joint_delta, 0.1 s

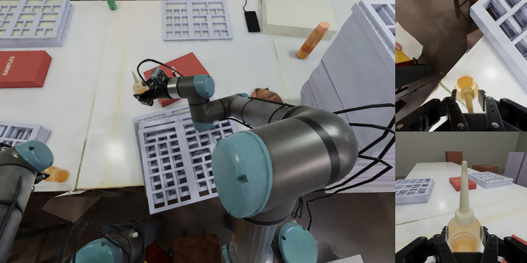R joints 104 -58 108 -187 -44 -214, 580 201 182, 32 82 -47, 93 -36 0, 60. L joints 114 -99 129 -120 -90 74, 282 554 122, -1 0 -100, 76 65 -1, 44. Camera 133 19 804, 37 -6 -93, -7 -100 4

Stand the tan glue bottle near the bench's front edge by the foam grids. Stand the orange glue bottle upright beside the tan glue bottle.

R591562408584552430460 L500470457571500500499
